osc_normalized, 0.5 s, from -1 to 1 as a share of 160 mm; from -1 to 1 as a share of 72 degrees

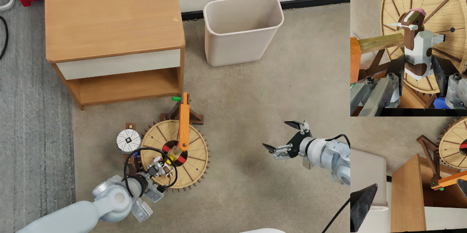R 393 -294 297, 59 40 -70, -56 83 0, 99. L 384 64 172, 45 -46 -76, -30 73 -62, 32. Camera 97 64 1443, 33 -6 -94, -18 -98 0

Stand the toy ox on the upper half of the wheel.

[0.000, 0.000, 0.000, 0.000, 0.000, 0.000, -0.98, 0.006, 0.012, -0.033, 0.000, 0.000, 0.000, 1.00]
